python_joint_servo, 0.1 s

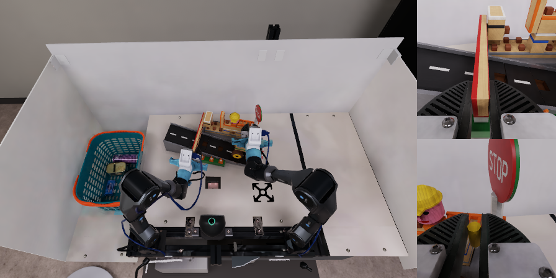R joints 41 96 -43 60 -54 -35, 423 -131 174, 98 -5 -18, -5 -100 -1, 14. L joints -41 98 -22 -30 -58 10, 362 120 87, 94 -22 -28, -23 -97 0, 16. Camera -196 35 1006, 56 2 -83, 0 -100 -2
right.servo_j([0.713, 1.671, -0.743, 1.044, -0.938, -0.609])
right.gripper.move(0.014)
left.servo_j([-0.707, 1.711, -0.376, -0.530, -1.004, 0.166])
left.gripper.move(0.016)

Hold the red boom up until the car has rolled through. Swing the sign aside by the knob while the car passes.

right.servo_j([0.767, 1.742, -0.839, 1.185, -1.020, -0.701])
right.gripper.move(0.010)
left.servo_j([-0.710, 1.715, -0.372, -0.527, -1.037, 0.165])
left.gripper.move(0.013)
